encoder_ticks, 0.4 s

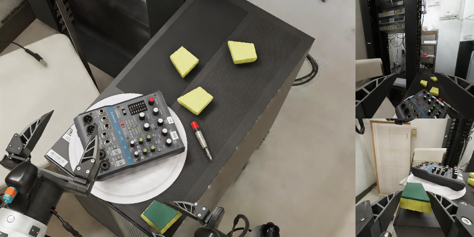R joints -103 -59 45 -86 11 -21 -2, 308 1 38, 71 66 -23, 69 -73 2, 53. L joints 110 -92 -101 -110 -5 2 -42, 436 123 250, 85 -52 0, -52 -85 6, 79. Camera 111 16 902, 42 -9 -90, -21 -98 0
878,1376,2563,1068,2173,1806,2029,53,3295,998,901,797,1991,2067,1568,79

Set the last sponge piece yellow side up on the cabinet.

880,1423,2589,921,2070,1972,1934,13,3295,998,901,797,1991,2067,1568,79
